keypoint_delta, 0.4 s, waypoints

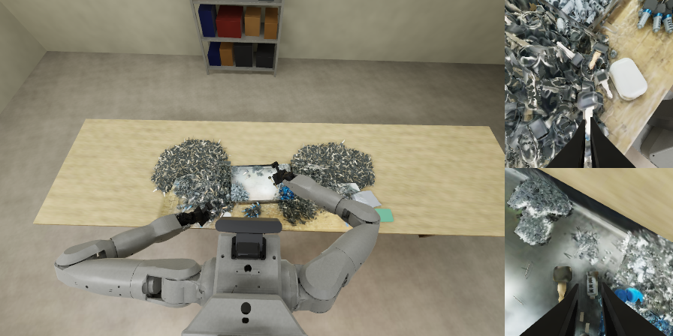R 153 1294 574, -28 84 47, 85 -1 53, 24. L -262 1255 305, 46 81 37, 62 0 -78, 5. Camera 1327, 0 90 44, 100 0 0

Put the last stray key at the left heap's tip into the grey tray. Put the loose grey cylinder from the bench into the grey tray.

R500500500496500498504500502 L613495615495501506501501498
